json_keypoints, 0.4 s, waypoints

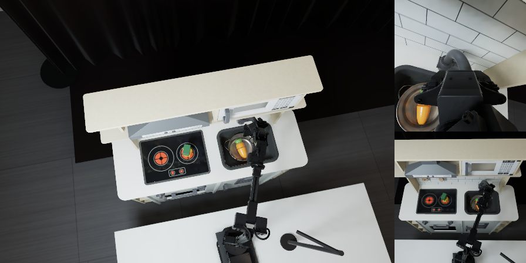R 404 -173 188, 67 -18 -72, 12 -93 35, 47. Camera 109 130 1308, 28 -7 -96, -25 -97 0
{"arm": {"points": [323.6, -151.1, 274.2, 400.5, -141.9, 176.5, 408.3, -204.5, 200.0]}}

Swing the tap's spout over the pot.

{"arm": {"points": [326.3, -126.4, 280.3, 405.5, -108.9, 185.8, 404.9, -175.0, 196.8]}}
